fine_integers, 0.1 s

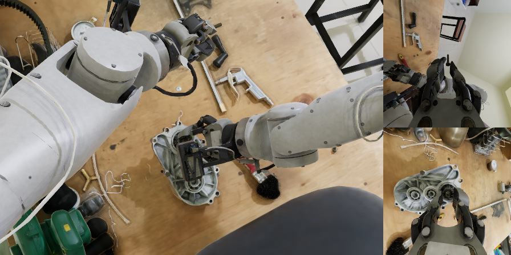R 390 -56 109, 42 63 -65, 90 -21 38, 24. L 489 -143 351, 27 -74 -62, 21 -58 78, 8. Camera 194 28 1017, 23 -11 -97, -44 -90 0
39013,-5634,10871,-19657,-18447,-12032,2384,48880,-14335,35073,22117,3908,1847,837

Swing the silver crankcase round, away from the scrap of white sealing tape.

37169,-6251,11245,-20997,-18299,-11774,0,48884,-14327,35082,22111,3912,1842,0
